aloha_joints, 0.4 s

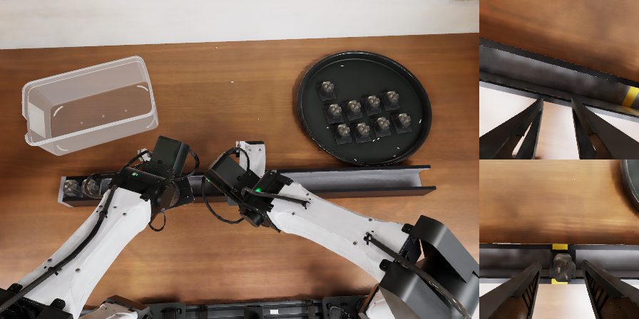R joints 49 100 63 -33 22 46, 290 -4 79, 48 0 -88, 0 -100 0, 61. L joints -21 83 48 -43 -8 -34, 267 177 72, 24 5 -97, 27 -96 1, 39. Camera 66 24 792, 36 -1 -93, -4 -100 -1
[-0.368, 1.453, 0.842, -0.748, -0.138, -0.599, 0.42, 0.862, 1.753, 1.094, -0.577, 0.377, 0.796, 0.66]

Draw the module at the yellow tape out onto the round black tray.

[-0.371, 1.473, 0.813, -0.755, -0.152, -0.600, 0.42, 0.860, 1.757, 1.096, -0.580, 0.400, 0.795, 0.67]
